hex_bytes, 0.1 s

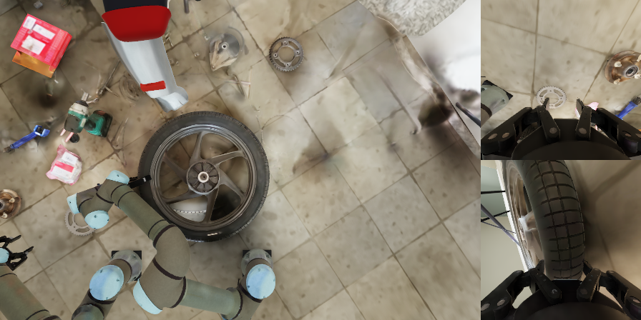R -400 1331 -33, 75 57 34, -61 79 0, 85. L -848 1195 -299, 28 91 29, -72 0 69, 64. Camera 1374, 2 100 3, 100 -2 0

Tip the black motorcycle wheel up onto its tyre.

800800800800800800002800800800800800800456
